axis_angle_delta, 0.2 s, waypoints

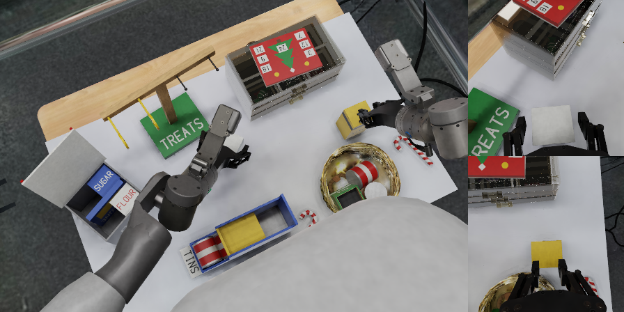R 306 -364 139, 50 -1 -87, -2 -100 0, 26. L 387 -85 88, 43 -56 -71, -79 -61 0, 71. Camera 123 31 1012, 24 -12 -96, -44 -90 0

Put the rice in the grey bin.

right position: -0.1 0.0 -0.1; rotation: -0.37 0.93 0.03 0.7; gripper: 3.0
left position: 0.0 0.0 0.0; rotation: 0.19 0.07 0.98 0.2; gripper: 6.8
